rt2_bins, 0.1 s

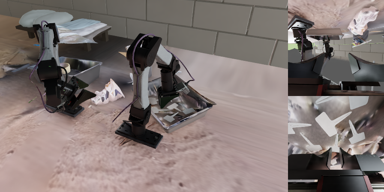R 236 -239 61, 3 -11 -99, -80 -60 5, 28. L 2 35 197, 65 -34 -68, 51 86 6, 87. Camera -699 -635 790, 73 39 -56, 47 -88 -1

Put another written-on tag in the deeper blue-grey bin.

0 128 127 126 128 127 127 171 128 128 128 128 128 128 0
